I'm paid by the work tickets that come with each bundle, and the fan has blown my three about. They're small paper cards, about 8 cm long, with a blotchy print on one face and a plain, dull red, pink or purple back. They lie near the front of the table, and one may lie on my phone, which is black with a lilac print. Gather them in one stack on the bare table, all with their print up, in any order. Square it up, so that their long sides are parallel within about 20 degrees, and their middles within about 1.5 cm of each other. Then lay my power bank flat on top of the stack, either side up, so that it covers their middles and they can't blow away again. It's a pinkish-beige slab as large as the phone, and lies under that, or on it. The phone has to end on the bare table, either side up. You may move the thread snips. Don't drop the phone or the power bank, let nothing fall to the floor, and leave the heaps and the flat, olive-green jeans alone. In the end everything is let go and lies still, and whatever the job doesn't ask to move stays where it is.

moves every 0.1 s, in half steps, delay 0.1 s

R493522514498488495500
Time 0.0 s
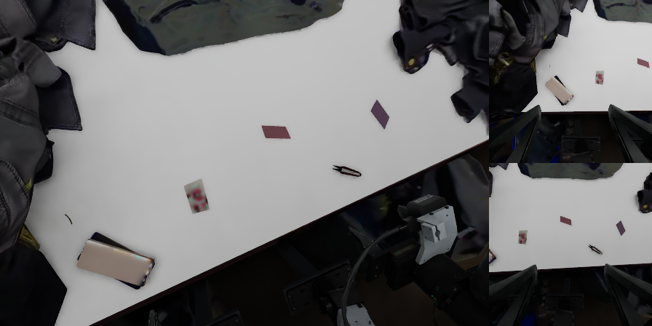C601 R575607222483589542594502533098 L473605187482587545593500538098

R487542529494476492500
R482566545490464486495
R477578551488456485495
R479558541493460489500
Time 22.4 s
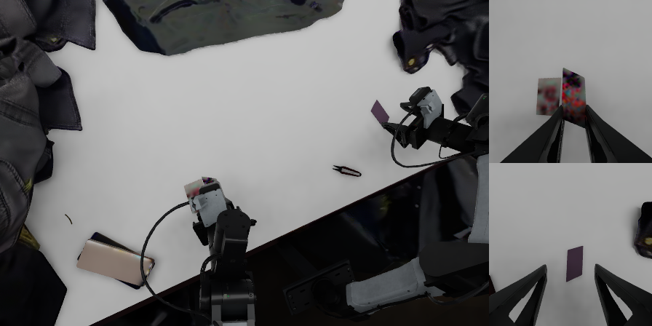C601 R629665275464585538570498571070 L514665221496588548593485535031

R520506497494508500500 L495504509510504525500
R519506494494508500500 L492504510512504526500
R518506496494508500500 L494504511511504527500
R516504497494506498500 L497504508509504522500
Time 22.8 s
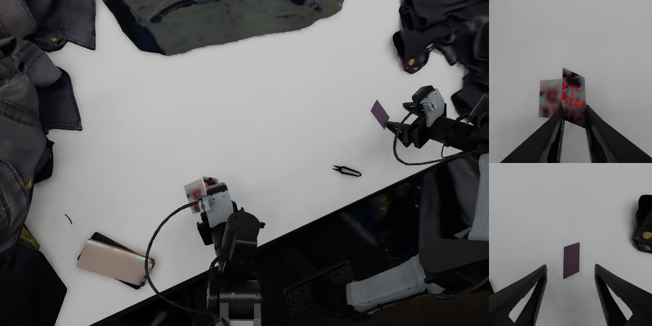C601 R631665275466586537572499569070 L514667221489586550595494531031

R512504496496506499500 L497500508509502516500
R509504493 L495498509507500511500
R506504494 L495500507506498508500
R506504494 L495498507506498508500
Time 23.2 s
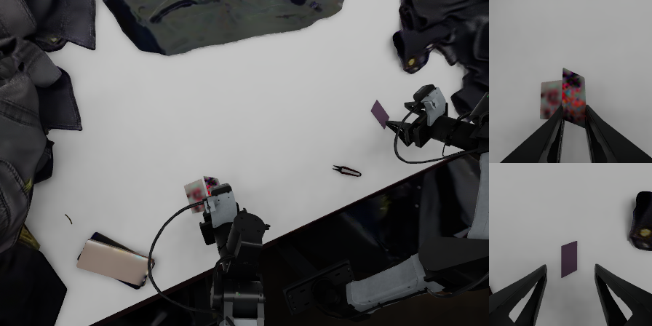C601 R632665276467587537573499568070 L514667221485584552596499529031

R506502494 L498498506504498506500
R505502493 L499500504504500506500
R504502495
R499502496
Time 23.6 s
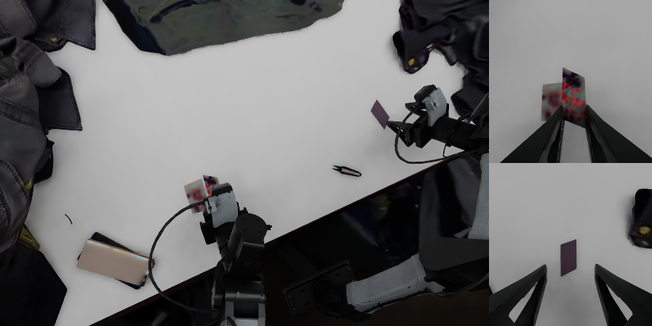C601 R633666275467587537574499567070 L514667222483583554596501529031

R497502497
R497502497
hold
hold
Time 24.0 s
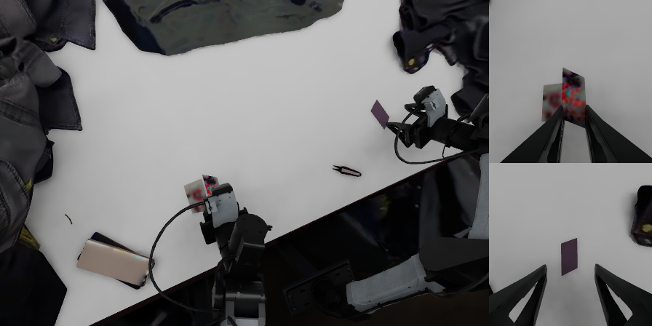C601 R633666275467587536575500567070 L513667222482582554596501530031

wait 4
R499496502
R487518512 L483512489
R475536523500502500500 L469522480498504499500
R477536524 L471520481
R480538525 L467514486
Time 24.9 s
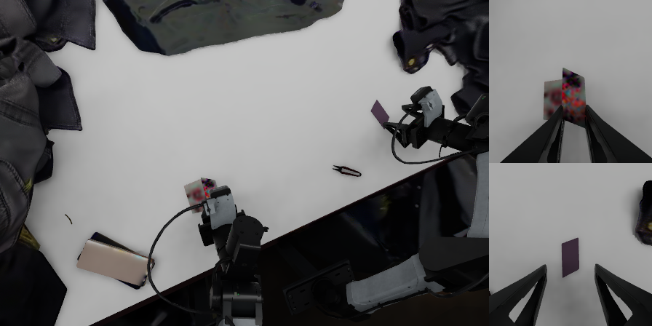C601 R632669275467587536575501566070 L511670219482583552596503528031

R490540522 L470508494506504496500
R495546515 L470512494506506496500
R497546514 L472512494506504496500
R497540514 L483506500506504496500
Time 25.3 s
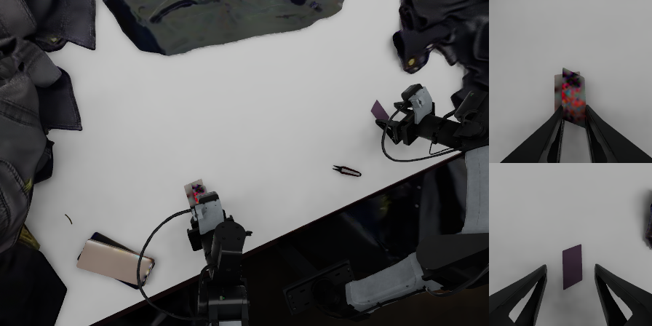C601 R629672277467587536575501566070 L506674216482584552596503528031

R498528512 L490504505508504496500
R497522509 L493504508508504496500
R495518509 L494506506506502496500
R495516507 L494510506
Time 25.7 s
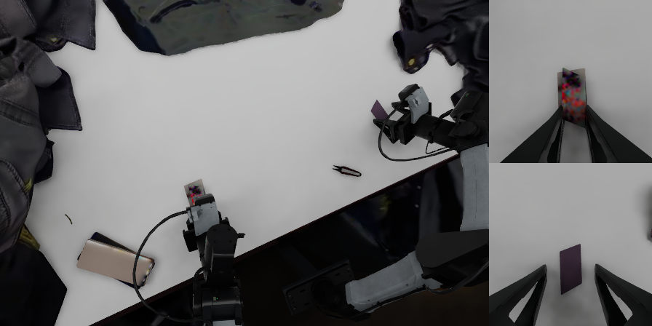C601 R630675277468587537576500565070 L505676215484583553597503526031

R495516507 L492512506
R495516507 L492516504
R496516505 L493514502
R497510503 L496514501
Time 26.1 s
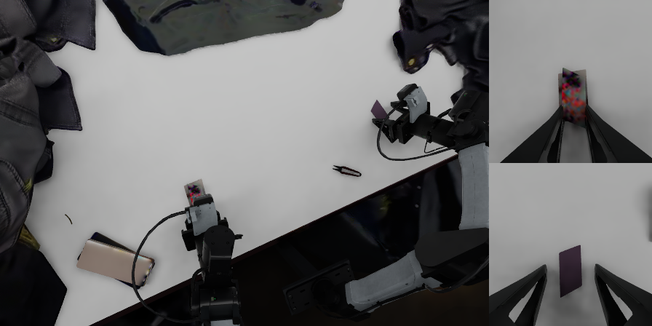C601 R629676278468587537576500565070 L504676216484582555597502525031

L496510501
L496510501
L496510501
L496512501
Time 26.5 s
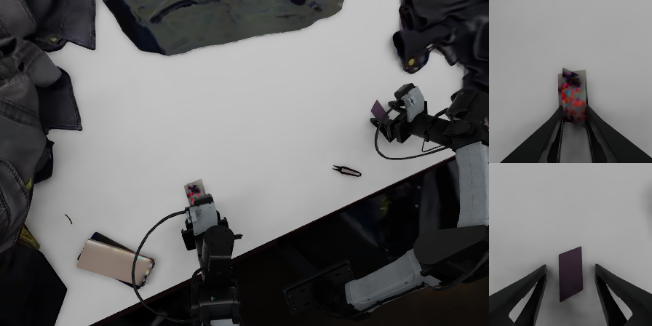C601 R629677278468587537575500566070 L504676216484582555597501525031

L496510501
L497506501
hold
hold
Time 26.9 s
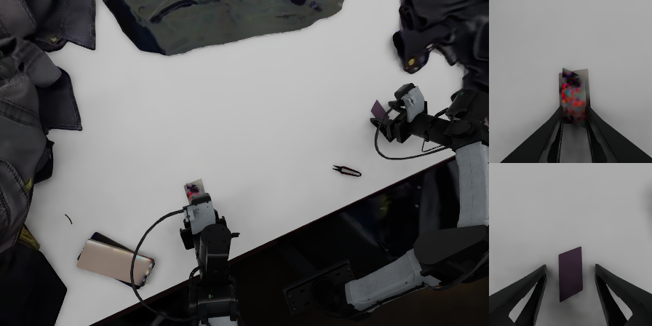C601 R629677278468587537575500566070 L503677216485582555597500526031

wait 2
R497504501
R495508502
R498510499
R501512498
R504512495
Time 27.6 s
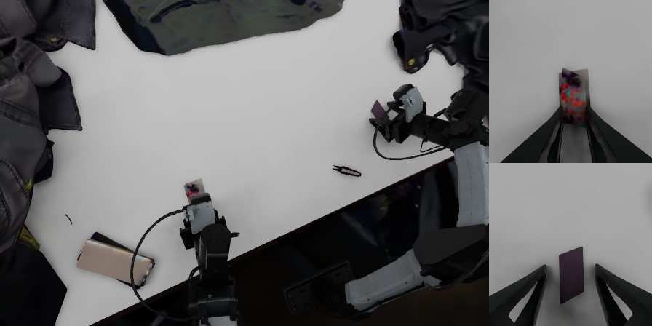C601 R629678278468587537576501565070 L503678216485582555597500526031

R506514494
R505514491500500500495 L501500498499500502517
R501514492498500499495 L501500498499500502517
R501514492498500499491 L501502498497500501512
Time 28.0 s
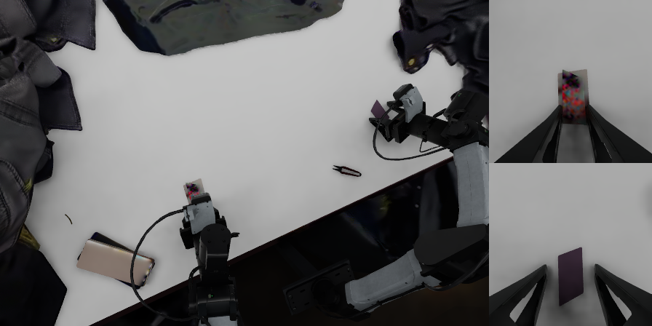C601 R629678278467586538576500566067 L503677216485582555597500526042

R503512492496500499491
R503514491496500499491
R503512491497500497491
R503512491496500499491
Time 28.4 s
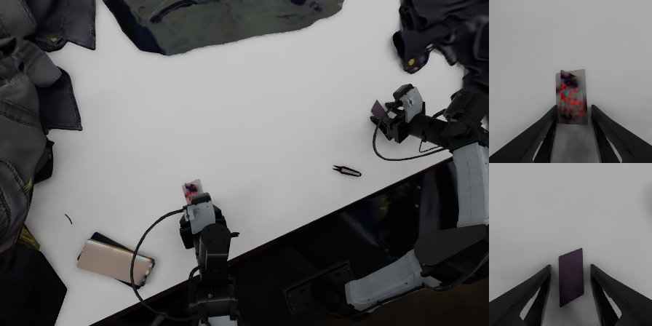C601 R628678278466586539576500566055 L503678216485582555597500526048

R503512492496500499491
R505512493494500498491
R505512493494500498491
R505512493496500499491
